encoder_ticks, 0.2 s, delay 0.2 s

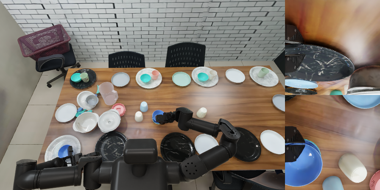R joints -90 -69 102 -131 -28 43 42, 415 -164 92, 18 32 -93, 96 13 23, 4. L joints -28 110 -94 -113 116 15 -42, 174 345 22, 31 -75 -58, 23 -53 82, 23. Camera -89 -24 1273, 55 0 -84, -1 -100 -1
1027,1265,3210,562,1734,2538,2527,4,1727,3296,983,757,3373,2223,1565,23

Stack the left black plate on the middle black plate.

1033,1268,3214,566,1737,2536,2522,0,1726,3299,984,749,3376,2217,1573,0
